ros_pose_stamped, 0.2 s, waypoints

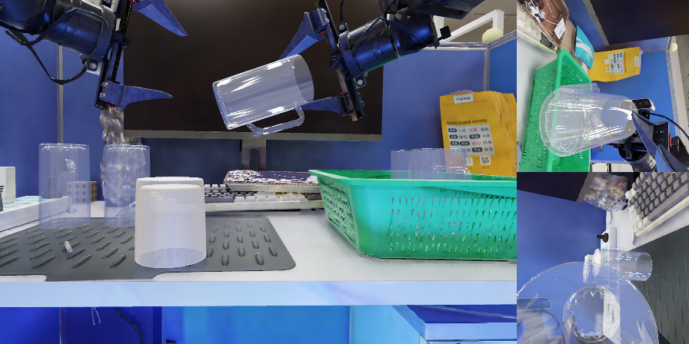R 464 -51 236, 51 81 -29, 1 -34 -94, 75. L 421 120 250, 68 -71 -16, -2 -24 97, 87. Camera -29 -2 119, 100 0 -4, 0 -100 1
right_pose: {position: {x: 0.4640, y: -0.0506, z: 0.2360}, orientation: {x: -0.788, y: 0.148, z: -0.222, w: 0.555}}
right_gripper: {position: 0.0754}
left_pose: {position: {x: 0.4212, y: 0.1202, z: 0.2499}, orientation: {x: 0.729, y: 0.219, z: 0.294, w: 0.578}}
left_gripper: {position: 0.0869}

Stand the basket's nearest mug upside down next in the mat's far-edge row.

right_pose: {position: {x: 0.4657, y: -0.0443, z: 0.2432}, orientation: {x: -0.756, y: 0.175, z: -0.214, w: 0.593}}
right_gripper: {position: 0.0571}
left_pose: {position: {x: 0.4252, y: 0.1160, z: 0.2508}, orientation: {x: 0.693, y: 0.221, z: 0.285, w: 0.624}}
left_gripper: {position: 0.0878}
